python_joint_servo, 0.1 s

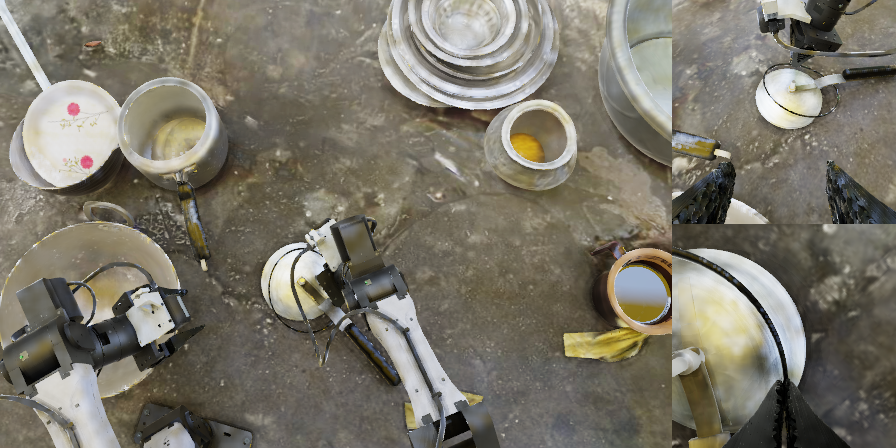R joints 37 114 82 -37 -11 -14, 345 66 50, 17 36 -92, 80 -59 -9, 4. L joints 46 67 63 -88 51 93, 201 253 217, 53 -56 -64, -73 -69 -1, 58. Camera 186 22 1095, 22 6 -97, 26 -97 0
right.servo_j([0.642, 1.990, 1.435, -0.646, -0.194, -0.252])
right.gripper.move(0.004)
left.servo_j([0.806, 1.161, 1.097, -1.538, 0.881, 1.627])
left.gripper.move(0.058)

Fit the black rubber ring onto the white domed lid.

right.gripper.move(0.000)
left.servo_j([0.806, 1.158, 1.096, -1.549, 0.879, 1.627])
